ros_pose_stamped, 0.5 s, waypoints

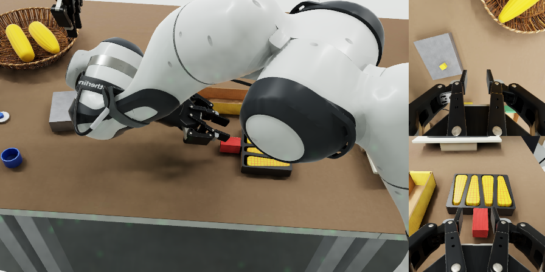R 363 -71 60, -1 -90 -43, -100 0 1, 44. L 559 285 171, 0 0 -100, 100 -5 0, 35. Camera -246 -17 721, 66 -1 -75, 3 -100 4
right_pose: {position: {x: 0.3632, y: -0.0715, z: 0.0598}, orientation: {x: 0.597, y: -0.598, z: 0.376, w: 0.381}}
right_gripper: {position: 0.0443}
left_pose: {position: {x: 0.5589, y: 0.2854, z: 0.1712}, orientation: {x: 0.726, y: 0.688, z: 0.002, w: 0.000}}
left_gripper: {position: 0.0353}

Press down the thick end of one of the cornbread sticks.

right_pose: {position: {x: 0.3699, y: -0.1112, z: 0.0943}, orientation: {x: 0.651, y: -0.671, z: 0.247, w: 0.253}}
right_gripper: {position: 0.0350}
left_pose: {position: {x: 0.5583, y: 0.2855, z: 0.1717}, orientation: {x: 0.725, y: 0.688, z: -0.002, w: 0.003}}
left_gripper: {position: 0.0357}
